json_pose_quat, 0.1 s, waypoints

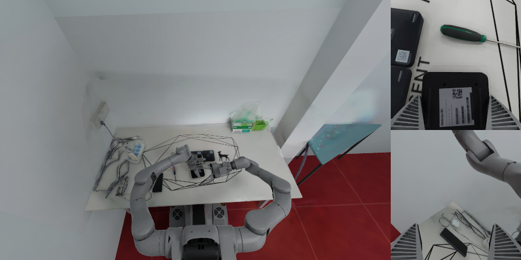R 399 -2 225, -19 97 -16, 76 24 60, 117. L 547 -8 28, 5 -28 -96, -99 -15 0, 105. Camera -86 7 1258, 66 -1 -75, -3 -100 -2
{"right": {"position": [0.399, -0.002, 0.225], "rotation": [0.340, -0.271, -0.711, -0.552], "gripper": 0.117}, "left": {"position": [0.547, -0.008, 0.028], "rotation": [0.093, 0.752, -0.643, 0.112], "gripper": 0.105}}

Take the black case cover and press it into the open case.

{"right": {"position": [0.400, -0.002, 0.225], "rotation": [0.340, -0.271, -0.711, -0.553], "gripper": 0.120}, "left": {"position": [0.544, -0.008, 0.030], "rotation": [0.093, 0.753, -0.643, 0.108], "gripper": 0.090}}
